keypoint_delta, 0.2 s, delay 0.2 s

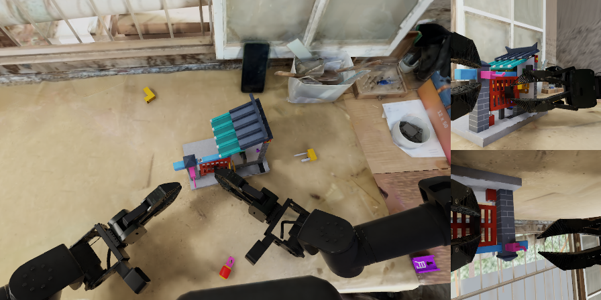R -18 635 211, -79 7 61, -1 -100 10, 26. L -120 598 167, 72 1 69, -1 100 -1, 22. Camera 718, 0 91 40, 100 0 0

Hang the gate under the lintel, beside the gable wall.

R500511502499471505500501498 L500500500500505501500496501
